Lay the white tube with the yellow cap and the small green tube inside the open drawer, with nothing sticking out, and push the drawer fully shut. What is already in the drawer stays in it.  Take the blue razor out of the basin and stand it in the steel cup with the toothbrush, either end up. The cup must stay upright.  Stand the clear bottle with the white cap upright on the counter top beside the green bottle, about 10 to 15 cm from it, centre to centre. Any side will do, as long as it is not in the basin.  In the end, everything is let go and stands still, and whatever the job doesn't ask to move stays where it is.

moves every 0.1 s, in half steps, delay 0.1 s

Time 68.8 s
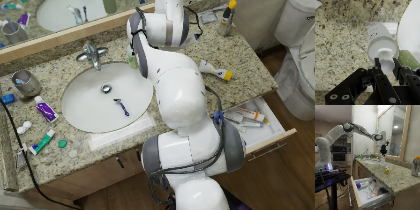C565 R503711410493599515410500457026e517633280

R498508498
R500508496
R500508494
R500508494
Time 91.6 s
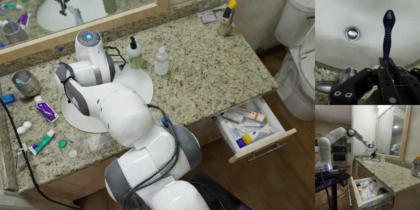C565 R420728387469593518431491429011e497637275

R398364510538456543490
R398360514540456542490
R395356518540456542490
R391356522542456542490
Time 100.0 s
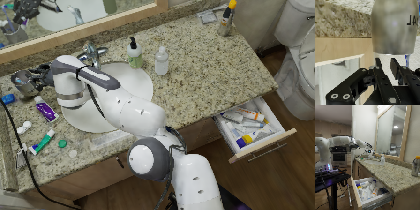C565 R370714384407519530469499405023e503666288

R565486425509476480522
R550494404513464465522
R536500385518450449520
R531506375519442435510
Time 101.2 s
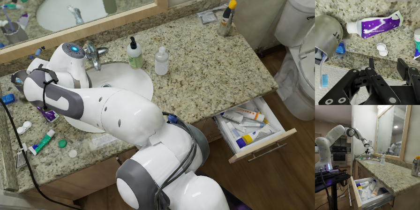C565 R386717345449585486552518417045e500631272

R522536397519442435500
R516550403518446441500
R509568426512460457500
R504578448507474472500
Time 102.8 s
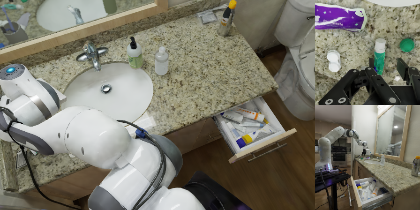C565 R389729327488598486580502440045e489632265

hold
hold
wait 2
R496524498498502500500
R490546496498506500500
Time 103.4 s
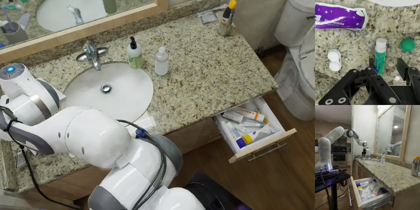C565 R389729328488598486580502440045e488633266

R486566493500508500500
R480574495500508502500
R476570495502508502500
R478560497504508502500
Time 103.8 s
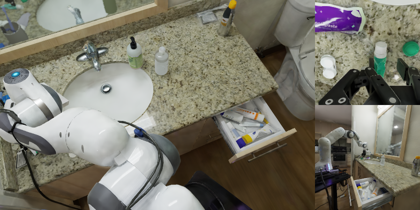C565 R388739326488598484580499439045e487636267

R478546499504508502500
R480538501506506502500
R484522505506506502500
R486512507506506502500
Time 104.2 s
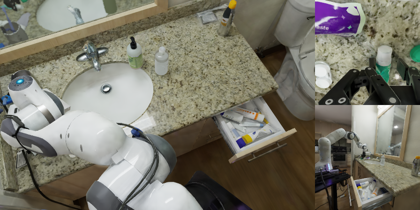C565 R387746325488598483579499439045e486639268

R488504506506506500460
R488502506506506500460
R488504506506506500460
R492506506506504500467
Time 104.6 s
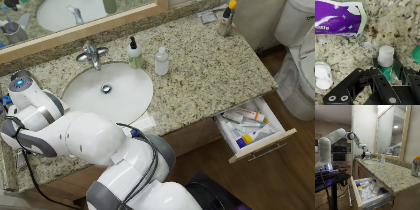C565 R386745325487598484579500438025e485640268

R496506506504504500475
R500506504502502500475
R512486510502502500475
R523468515
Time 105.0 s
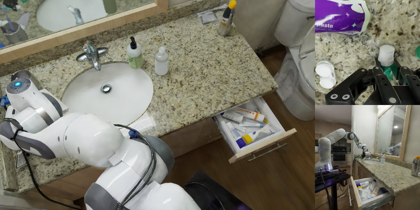C565 R385745325487598486578501437024e485640268

R555454530
R584440539
R630434547
R670432545496500498490
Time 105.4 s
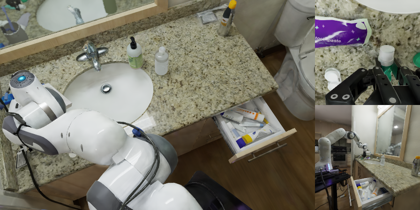C565 R391741334486598489576503435024e489636268

R699442528494504498490
R710454508492508500490
R714468486492512502490
R711480472494516504490
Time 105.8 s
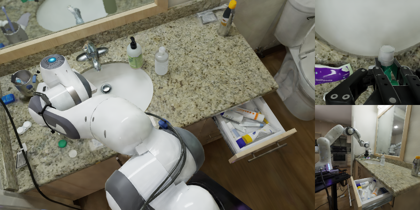C565 R419736344487599489572501431024e502626268

R711486464494518504490
R711488460496520504490
R709488460496520504490
R705488460498520504490
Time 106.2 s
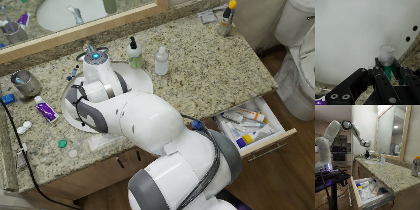C565 R450736346487598489564500423024e514615263

R701488462498520506490
R697488464498522506490
R695488466498522506490
R691488469500522506490
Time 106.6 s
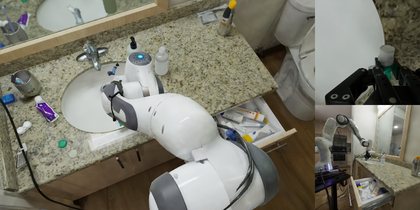C565 R482737346486598490553499416024e524609258

R687488471500520506490
R683490473500520508490
R679490475500520508490
R675492477500520508490
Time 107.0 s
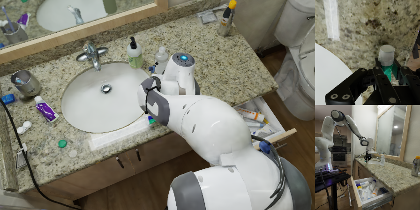C565 R513737347485599492542499409024e532606254

R673494479500522508490
R671494481500522508490
R669494481500520508490
R668494485500520510490
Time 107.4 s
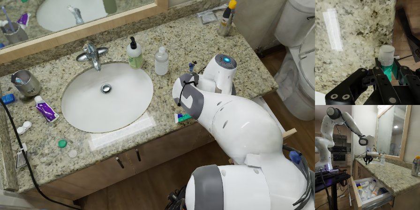C565 R544738347485599495530499405024e539606254

R666496492500520510490
R664498498498520512490
R664502504496520512490
R664504508496520512490
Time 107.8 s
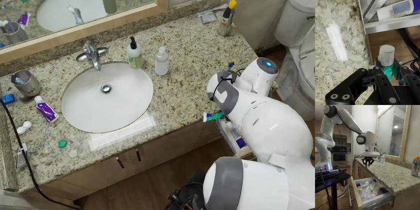C565 R573738346485599497518500402024e547608255

R665508512498518512490
R665512514499518514490
R641532515499516514490
R621552515501514514490
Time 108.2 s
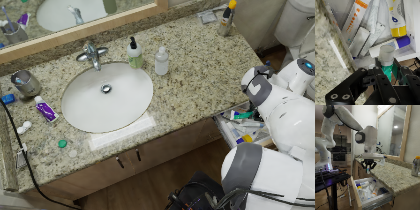C565 R602739346485599499505499400024e555614261

R577588515501508514490
R545614514501504514490
R513630514500500512490
R495636514504500510490
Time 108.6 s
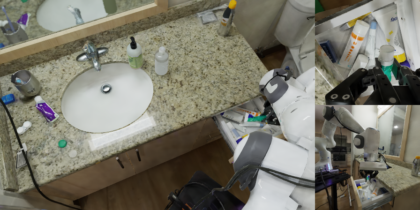C565 R614753346483599497501497400024e563624268

R487612515506498510490
R484584513506498510490
R486558513506498510490
R489542514508500510490
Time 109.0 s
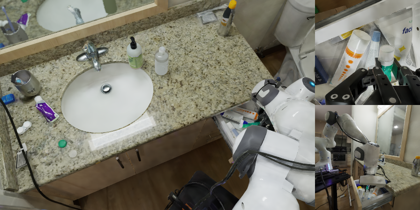C565 R614770346484599496501496400024e566632274

R488524512508500510490
R486512511508500510490
R486502509508500512490
R486496509508500512490
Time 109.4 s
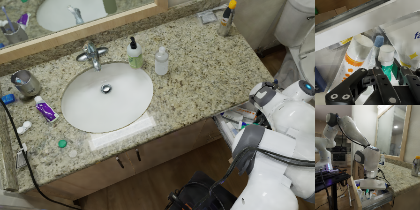C565 R614774347484599497501497400024e567635276

R486496509506500512490e506498496
R484496507506500510490e504498496
R486498503504498510490
R488498498502498506490
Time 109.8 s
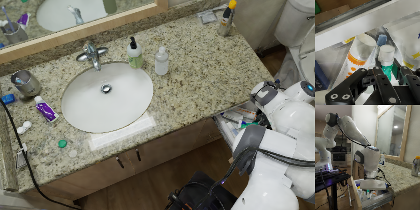C565 R613773348481598500501500400024e567635275

R492498496
R494498494
R494498496
R496498496
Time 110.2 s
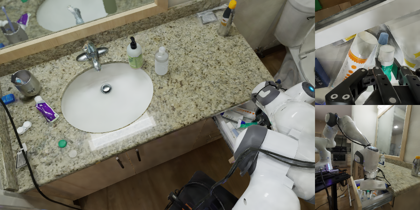C565 R613773348480598500501500400024e568635275

R498498498
hold
hold
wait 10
R500498498500500500514
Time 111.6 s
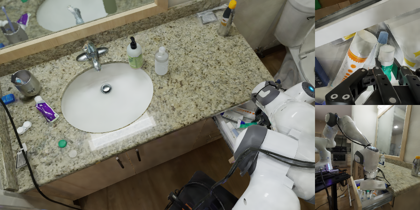C565 R612773348479598500501500400024e568635275

R500498498500500500513
R500498498500500500513
R500500498500500500506
hold
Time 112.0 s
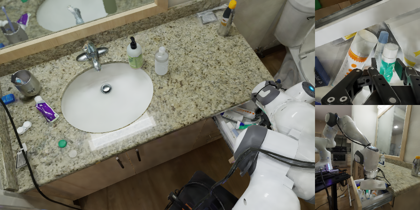C565 R612773348479598500501500400037e568635275

hold
R500474496
R500446496
R500406496
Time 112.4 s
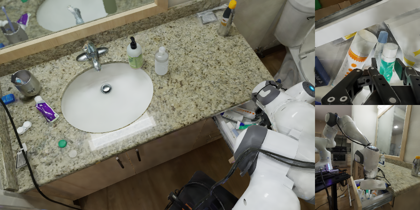C565 R613771348479598500501500400037e567633274

R498374492500502500500
R504378454498520498463
R511392416496540498463
R517438367496560498466
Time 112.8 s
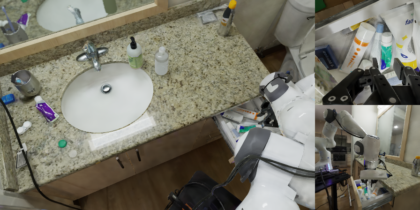C565 R614754346479598502495501400024e564624268

R520472339496576498476
R521498327498586496485
R521508325500590494494
R518528345500594494500
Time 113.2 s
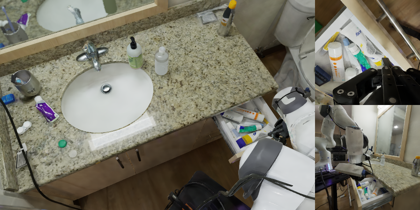C565 R619751321480598507456497410000e561614258

R515546365500598492500
R509576414500592492500
R506600454498586492500
R506602488498570492500
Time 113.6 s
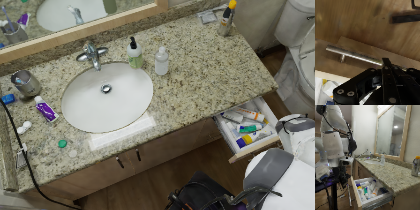C565 R620760304486598515420498440000e561611254

R510600508496556492500
R515572513498536492500
R521544515498520494500
R527522517500512494500
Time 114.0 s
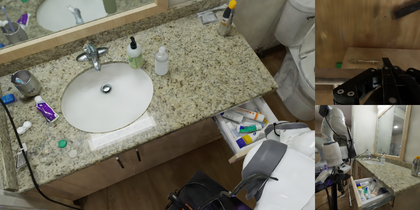C565 R617771302490598515409497458000e563615259

R529508519502508494500
R529506519502506494500
R525508517502504494500
R519508513
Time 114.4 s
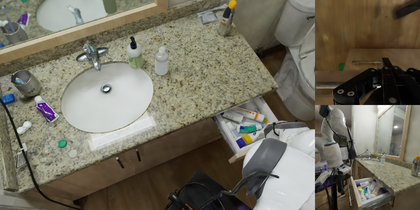C565 R619771304492598516408499461000e564616260

R512510510
R506508504
R502506502
hold
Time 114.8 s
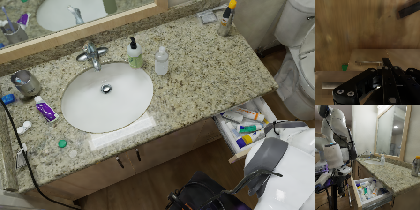C565 R621773305493599516408500462000e565617260

hold
R500496498
R500496498
R498496498
R498496498
R498496498
R498496498
R498496498
R498496498
R498496498
R498496498
R498496498
R498496498
R498496498
R498498498
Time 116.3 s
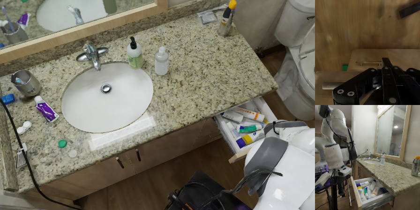C565 R621772305494599516408500462000e565618260

R498498496
R496500496
R496500496
hold
hold
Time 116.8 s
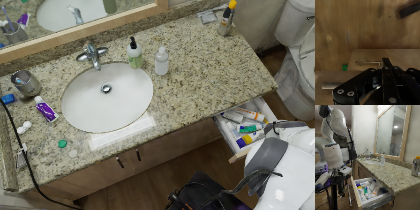C565 R621772305494599516408500462000e565617260

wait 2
R496500510
R493500520
R487500529
R485500537
R486502541
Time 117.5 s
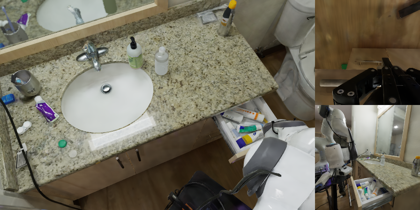C565 R619772307493599516408500461000e564617261

R488502545502502502500
R486504557506504502500
R483504569510506504500
R470506597518508507500
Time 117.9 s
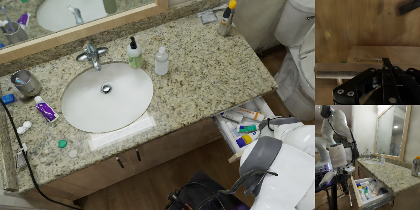C565 R617772310493598517408500461000e563617261

R461506622524510509500
R455506640528510509500
R454506648530510511500
R454508650530510511500
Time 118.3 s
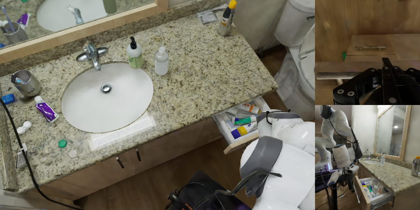C565 R610771324490596528406500466000e564619263

R456508650532510511500
R460508648532510509500
R460510646532510509500
R463508642530510509500
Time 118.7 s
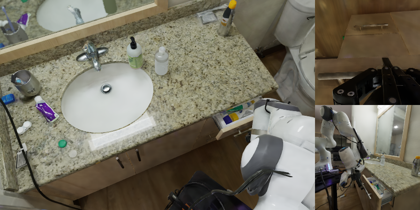C565 R603771341487590541405500470000e566622265

R463508638530510511500
R471508621524508509500
R476508607522506507500
R485508589516506503500
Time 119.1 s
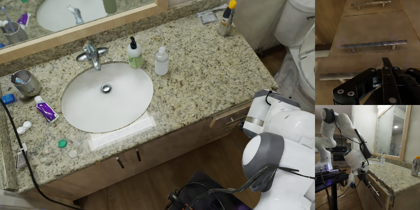C565 R597771355485585551404500473000e568627268

R489508576510506504500
R493508568508504502500
R495508566506506502500
R498508556504506502500
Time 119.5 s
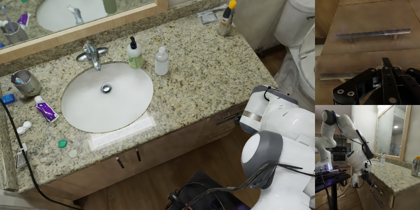C565 R595771361484583554404500472000e569629270

R500508546504506500500
R502508540502506500500
R501508534502506502500
R501508532502506502500
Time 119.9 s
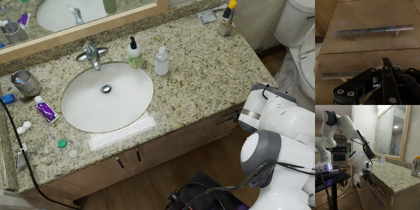C565 R595771363485583554404500472000e569630271

R501508532502506502500
R501508530
R501506526
R499504520
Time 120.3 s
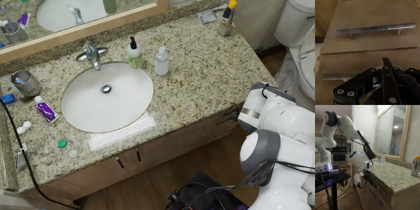C565 R595772365485583554403500474000e569631271

R499502518
R497500516
R497500516
R497498514
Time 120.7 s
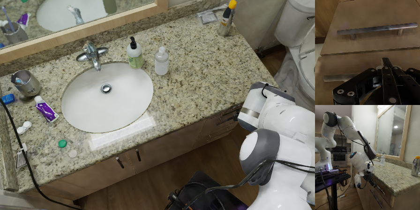C565 R596772365486583554403500475000e569632272

R495498514
R494496512
R494496512
R507490480
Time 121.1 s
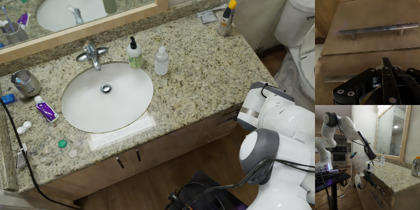C565 R596773366486583554403500475000e569632271

R520484449
R538468406496500500540
R551454364488498498540
R557428326474496495540
R550406306460494494540
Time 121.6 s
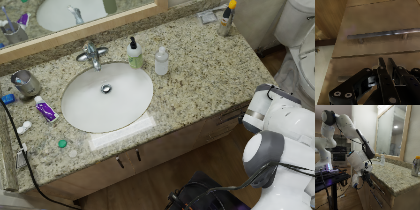C565 R605769357489585552403502477021e568626267

R529406323460496496540
R506414344462498497540
R483448381474498501540
R474478409482498505540
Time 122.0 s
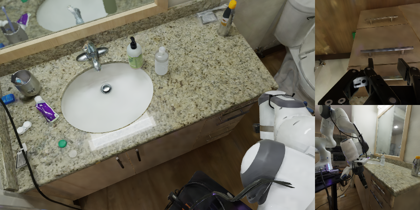C565 R613755341494592538403504475056e563616259

R473500427488498506532
R480510437488498506523
R484512445490498506514
R486510449492498504505
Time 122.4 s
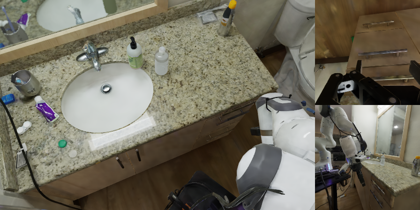C565 R611754337493593535403502475088e560612257

R488504456494498504500
R491498470
R493494486
R498494496
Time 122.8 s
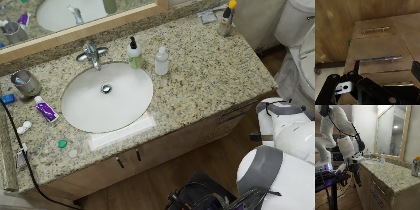C565 R610755332491594533403500475088e559611255

hold
R502502504
R502504504
R502504504
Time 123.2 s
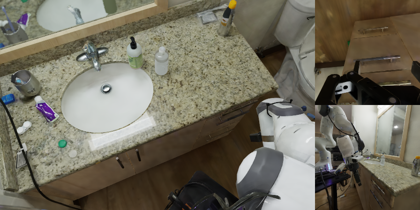C565 R609754331491594533403499474088e559611255

R502504504
R502504504
R502504504
R502504504
R502504504
R502504504
R502504504
R502504504
R502504504
R504502504
R504502504
R502500504
hold
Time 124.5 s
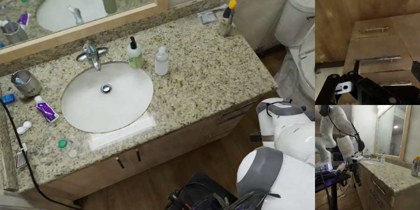C565 R609755332491594533403500474088e559611255

hold
hold
hold
hold
